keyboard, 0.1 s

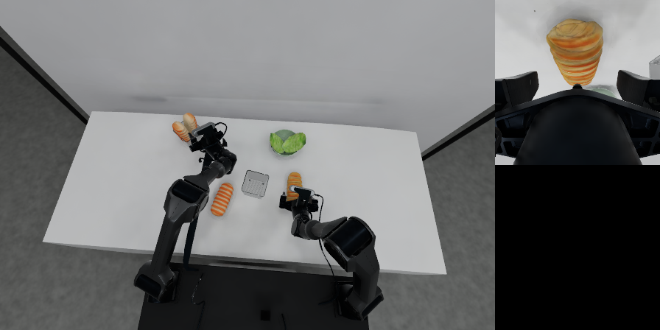R 211 983 278, 8 71 70, -99 0 11, 95. L -192 899 526, -59 32 74, -80 -15 -58, 64. Camera 1047, 1 92 39, 100 -1 0

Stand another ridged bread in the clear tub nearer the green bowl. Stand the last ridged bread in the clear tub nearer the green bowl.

L> d3 f1 s11 k1 e2 z26
